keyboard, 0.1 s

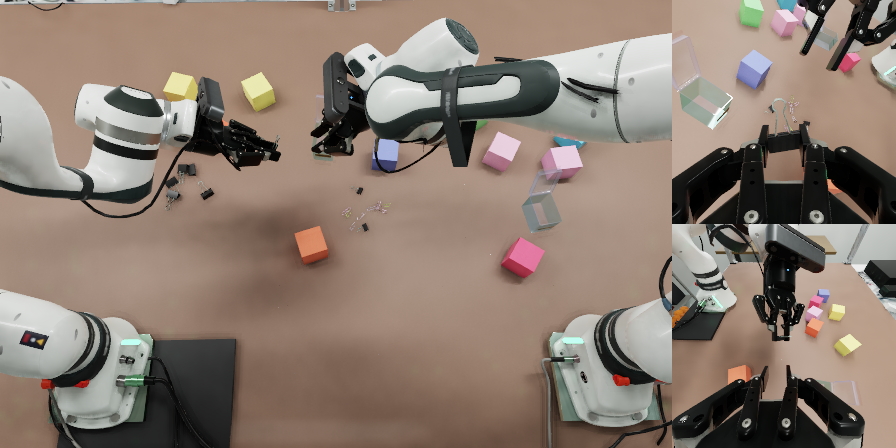R -45 793 476, -64 77 -3, -5 0 100, 33. L -142 831 474, 85 53 3, 28 -40 -87, 31. Camera 1036, -1 94 35, 100 1 0

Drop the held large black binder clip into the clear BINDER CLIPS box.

R> x1 L> d9 r4 s1 i5 e2 l2 x30
